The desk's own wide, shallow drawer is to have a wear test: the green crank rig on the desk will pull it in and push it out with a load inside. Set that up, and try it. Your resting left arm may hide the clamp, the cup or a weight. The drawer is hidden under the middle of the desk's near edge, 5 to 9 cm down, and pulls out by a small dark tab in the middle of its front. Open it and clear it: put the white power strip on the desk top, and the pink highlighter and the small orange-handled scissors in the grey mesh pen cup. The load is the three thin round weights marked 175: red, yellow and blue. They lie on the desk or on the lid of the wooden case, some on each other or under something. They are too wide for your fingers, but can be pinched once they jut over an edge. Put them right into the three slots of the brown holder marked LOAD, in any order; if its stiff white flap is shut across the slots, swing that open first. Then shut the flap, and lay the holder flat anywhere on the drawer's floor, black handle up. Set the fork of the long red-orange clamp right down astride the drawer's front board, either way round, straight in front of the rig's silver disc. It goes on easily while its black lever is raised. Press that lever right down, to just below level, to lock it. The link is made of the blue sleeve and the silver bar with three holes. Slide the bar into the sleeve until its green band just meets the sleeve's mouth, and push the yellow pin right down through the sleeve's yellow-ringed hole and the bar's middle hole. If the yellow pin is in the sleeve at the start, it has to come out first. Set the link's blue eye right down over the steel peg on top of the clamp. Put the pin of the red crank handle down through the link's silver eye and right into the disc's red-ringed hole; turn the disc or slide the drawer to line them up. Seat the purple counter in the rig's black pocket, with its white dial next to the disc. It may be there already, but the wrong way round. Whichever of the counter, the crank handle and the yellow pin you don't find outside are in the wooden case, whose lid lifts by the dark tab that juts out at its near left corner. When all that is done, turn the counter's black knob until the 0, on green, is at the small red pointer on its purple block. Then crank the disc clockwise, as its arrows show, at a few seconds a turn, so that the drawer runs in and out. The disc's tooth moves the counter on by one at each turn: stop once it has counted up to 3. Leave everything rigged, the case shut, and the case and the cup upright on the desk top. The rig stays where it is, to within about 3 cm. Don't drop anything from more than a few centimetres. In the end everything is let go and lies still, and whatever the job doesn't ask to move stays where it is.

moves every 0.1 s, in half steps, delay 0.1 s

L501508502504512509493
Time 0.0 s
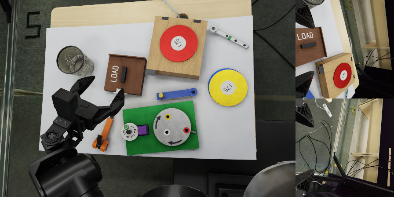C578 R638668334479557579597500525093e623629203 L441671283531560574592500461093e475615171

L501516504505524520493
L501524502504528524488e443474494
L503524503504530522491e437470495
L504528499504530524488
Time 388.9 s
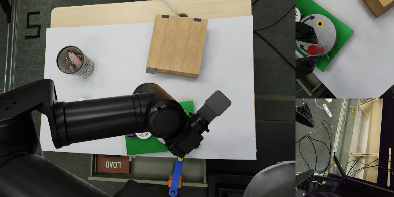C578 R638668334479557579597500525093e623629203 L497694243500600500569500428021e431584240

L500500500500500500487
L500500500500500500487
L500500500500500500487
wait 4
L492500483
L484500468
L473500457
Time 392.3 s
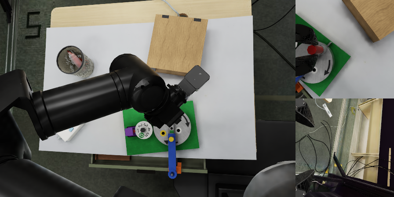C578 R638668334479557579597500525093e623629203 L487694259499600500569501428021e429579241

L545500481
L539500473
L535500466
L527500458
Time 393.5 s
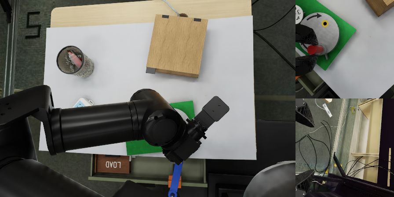C578 R638668334479557579597500525093e623629203 L494694239501600501569500428021e428582236

L451500467
L449500481
L447500489
L448500500
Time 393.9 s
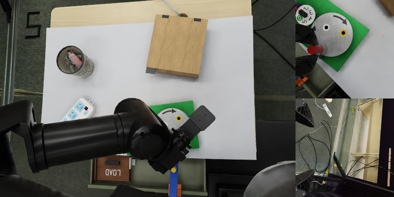C578 R638668334479557579597500525093e623629203 L486694234501600500569499428021e425576230

L446500508
L466500509
L471500515
L474500518
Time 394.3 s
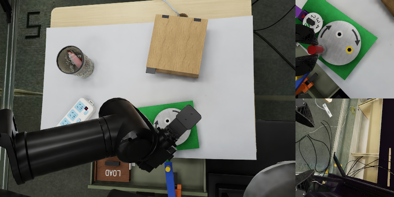C578 R638668334479557579597500525093e623629203 L480694235501600499569499427021e423572227

L469500522
L479500517
L482500518
L484500518
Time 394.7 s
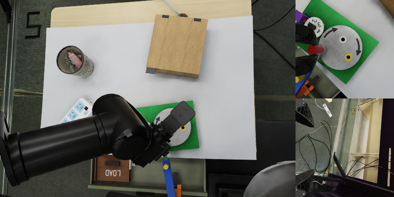C578 R638668334479557579597500525093e623629203 L477694237501600498569498428021e422570226

L481500522
L483500522
L485500523
L485500523
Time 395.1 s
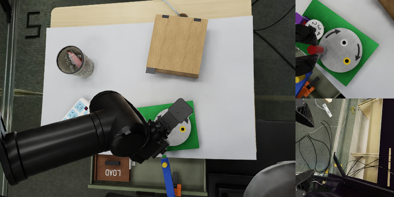C578 R638668334479557579597500525093e623629203 L475694239501600498569498428021e422570226

L483500524
L485500523
L488500520
L489500518
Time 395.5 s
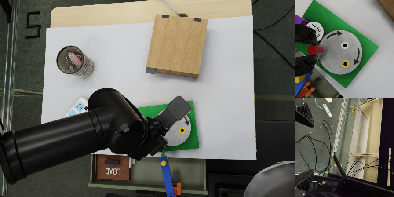C578 R638668334479557579597500525093e623629203 L474694240501600498569498428021e422570226

L491500516
L492500514
L492500514
L492500514
L492500512
L492500512
L492500512
L492500512
L492500512
L492500512
L492500512
L492500512
L492500512
L489500530
L484500548
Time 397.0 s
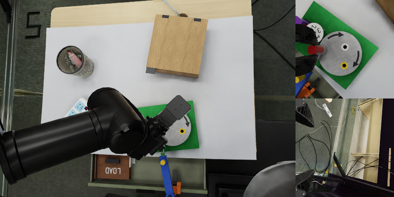C578 R638668334479557579597500525093e623629203 L474694240501600497569497428021e422570227

L488500563
L496500574508500502490
L510500574508500500490
L522500571508500500490
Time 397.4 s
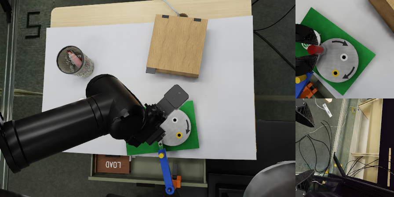C578 R638668334479557579597500525093e623629203 L472694248499600496569498428021e423571230

L534500564507500498490
L542500549
L544500529
L546500521
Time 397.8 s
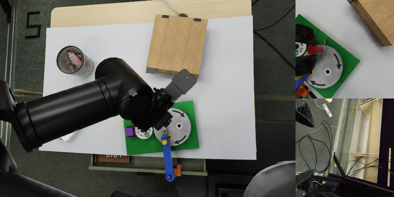C578 R638668334479557579597500525093e623629203 L480694258500600500569500428021e427576238

L549500510
L549500501
L548500491
L544500483
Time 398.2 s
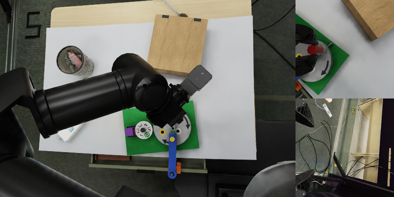C578 R638668334479557579597500525093e623629203 L488694259500600500569500428021e430580242

L539500473
L536500467
L530500459
L526500453
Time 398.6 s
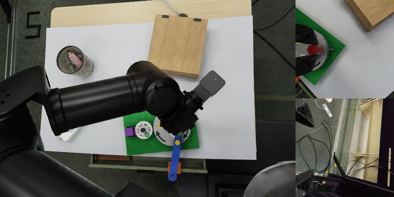C578 R638668334479557579597500525093e623629203 L495694253500600502569501428021e431583243

L517500447
L511500441
L500500435
L488500439
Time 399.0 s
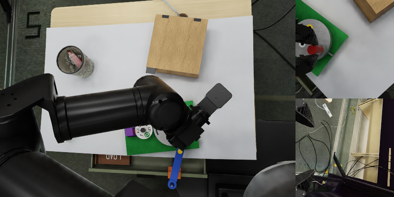C578 R638668334479557579597500525093e623629203 L497694246501600502569501428021e431584241

L476500443
L467500447
L459500455
L454500464
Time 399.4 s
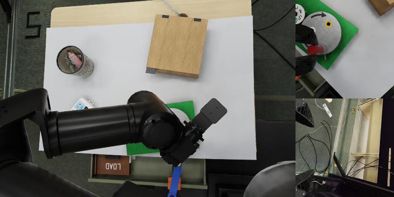C578 R638668334479557579597500525093e623629203 L493694237502600500569499427021e427581235

L450500478
L450500486
L449500496
L449500504
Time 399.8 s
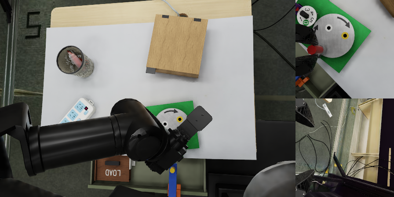C578 R638668334479557579597500525093e623629203 L483694234502600500569499427021e424574229

L450500515
L452500524
L457500534
L461500541
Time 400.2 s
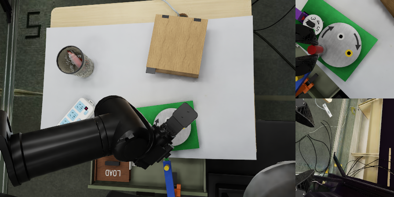C578 R638668334479557579597500525093e623629203 L477694237502600498569497427021e422571226

L467500549
L474500557505498504490
L482500565507498504490
L493500569505500504490
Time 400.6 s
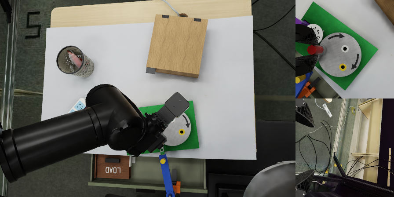C578 R638668334479557579597500525093e623629203 L473694243501600497569497428021e422570228

L506500568506500502490
L516500569506500500490
L529500566509500498490
L539500559507500498490
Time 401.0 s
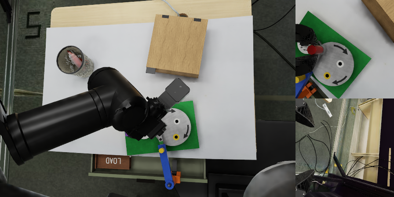C578 R638668334479557579597500525093e623629203 L475694254499600499569500428021e425573234

L544500537
L547500526
L546500515
L540500505
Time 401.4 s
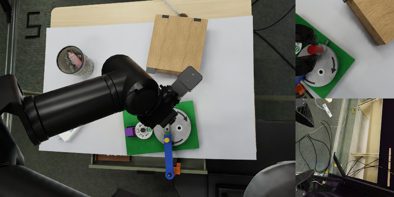C578 R638668334479557579597500525093e623629203 L483694259499600500569500428021e427577239

L531500500
L517500499
L513500497
L514500496
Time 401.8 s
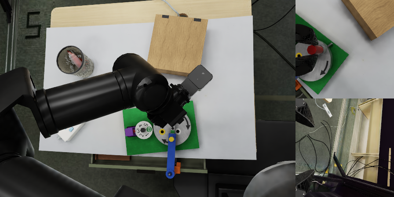C578 R638668334479557579597500525093e623629203 L487694259500600500569500428021e429579242

L516500494
L514500494
L512500493
L514500494
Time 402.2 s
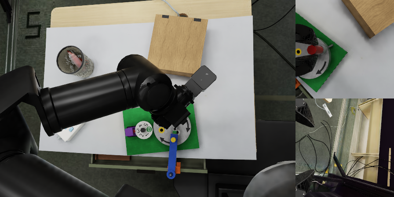C578 R638668334479557579597500525093e623629203 L489694258500600500570500428021e430580243

L514500494
L510500494
L505500497
hold
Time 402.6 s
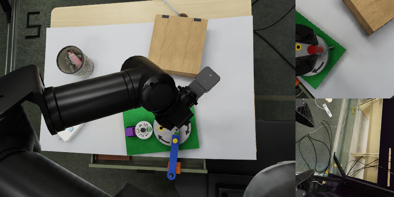C578 R638668334479557579597500525093e623629203 L491694258500600500569500428021e431581243

hold
hold
L501500498500500500515
L501500498500500500515
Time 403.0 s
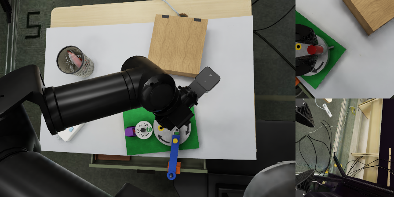C578 R638668334479557579597500525093e623629203 L491695257500600500569500428022e431581243

L500500500500500500513
L499498502500500500506
hold
hold
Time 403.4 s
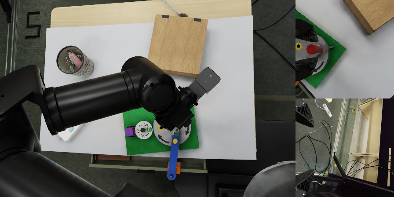C578 R638668334479557579597500525093e623629203 L491695257500600500569500428035e430580243

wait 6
L499456504
L500412506
L501402540504500499511
L501412563504502499511
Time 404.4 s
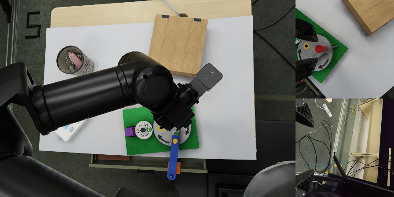C578 R638668334479557579597500525093e623629203 L491681258500600498569499428038e429576244

L500418581504500501521
L500424589504500501516
L502456561504500499511
L501486527
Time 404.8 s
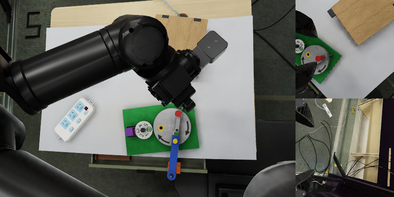C578 R638668334479557579597500525093e623629203 L491667272500600500569500428059e429571247

hold
hold
hold
hold
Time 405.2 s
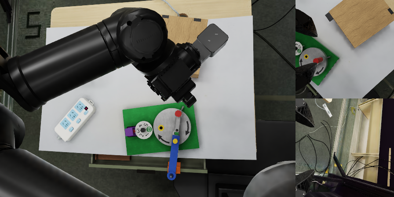C578 R638668334479557579597500525093e623629203 L491667272500600500569500428059e430570248

hold
hold
hold
hold
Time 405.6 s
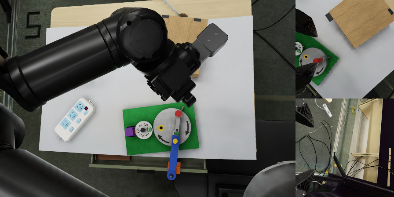C578 R638668334479557579597500525093e623629203 L491667272500600500569500428059e430570248

hold
hold
hold
hold
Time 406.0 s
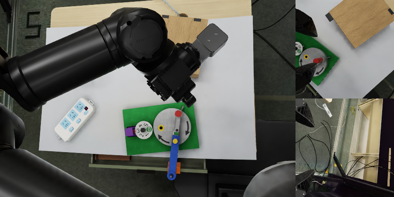C578 R638668334479557579597500525093e623629203 L491667272500600500569500428059e430570248

hold
hold
hold
hold
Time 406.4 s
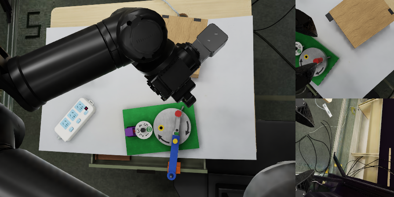C578 R638668334479557579597500525093e623629203 L491667272500600500569500428059e430570248

done
